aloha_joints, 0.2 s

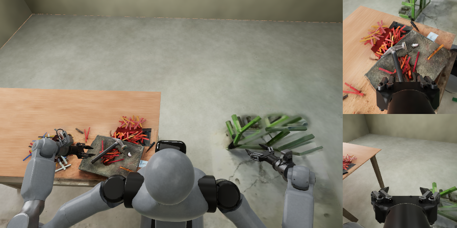R joints -132 49 109 121 52 -36 -56, 294 -446 254, 73 33 -59, 39 -92 -3, 90. L joints 140 -30 -107 -103 -25 10 75, 273 493 159, 31 -41 -86, -85 -52 -6, 46. Camera -165 -17 1246, 56 3 -83, 4 -100 -1
[2.451, -0.524, -1.871, -1.799, -0.443, 0.175, 1.302, 0.51, -2.307, 0.859, 1.910, 2.114, 0.903, -0.626, -0.977, 1.00]

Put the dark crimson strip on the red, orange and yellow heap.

[2.541, -0.441, -1.845, -1.880, -0.352, 0.167, 1.272, 0.28, -2.307, 0.859, 1.910, 2.114, 0.903, -0.626, -0.977, 1.00]
